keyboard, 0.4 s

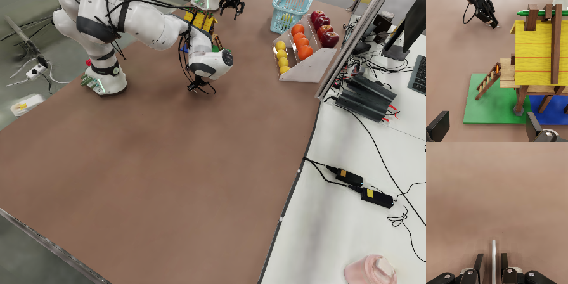R -59 846 949, -44 81 38, 65 -1 76, 22. L 131 686 1399, -31 65 -69, -91 0 41, 89. Camera 862, 5 82 58, 100 -6 0

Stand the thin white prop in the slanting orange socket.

R> d1 r1 x22
